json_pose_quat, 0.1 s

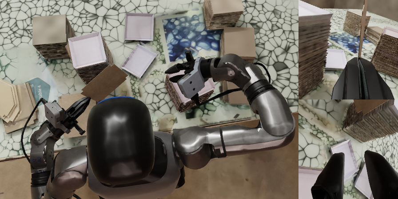R 200 -132 205, 19 78 -60, 69 33 64, 20. L 182 109 162, 58 -82 2, -80 -56 22, 0. Camera -48 -30 948, 25 -4 -97, -17 -99 0
{"right": {"position": [0.200, -0.132, 0.205], "rotation": [0.089, -0.380, -0.809, -0.438], "gripper": 0.020}, "left": {"position": [0.182, 0.109, 0.162], "rotation": [0.398, 0.652, -0.249, 0.595], "gripper": 0.000}}

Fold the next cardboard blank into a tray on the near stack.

{"right": {"position": [0.207, -0.118, 0.225], "rotation": [0.221, -0.428, -0.751, -0.450]}, "left": {"position": [0.196, 0.067, 0.163], "rotation": [0.327, 0.566, -0.407, 0.638]}}
